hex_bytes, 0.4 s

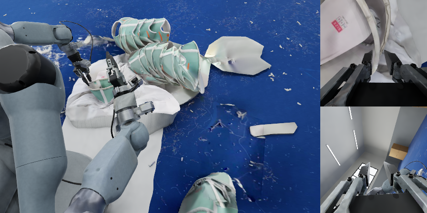R -172 487 574, -33 -38 86, 17 88 45, 32. L -410 915 836, 34 86 -38, -40 -24 -88, 24. Camera 1053, 1 81 59, 100 -1 0

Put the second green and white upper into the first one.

800800800800800800B0283E8214A8800800800BF3
